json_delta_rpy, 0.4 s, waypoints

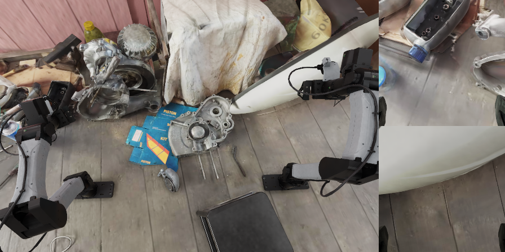R 277 -481 305, 48 -1 -88, -2 -100 0, 98. L 264 541 197, 61 37 -70, 47 -88 -5, 98. Camera -156 15 936, 44 -3 -90, -4 -100 1

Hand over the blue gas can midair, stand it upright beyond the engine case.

{"left": {"position": {"x": -20.5, "y": 67.9, "z": -71.9}, "rotation": {"roll": 5.5, "pitch": -12.0, "yaw": 29.5}}}
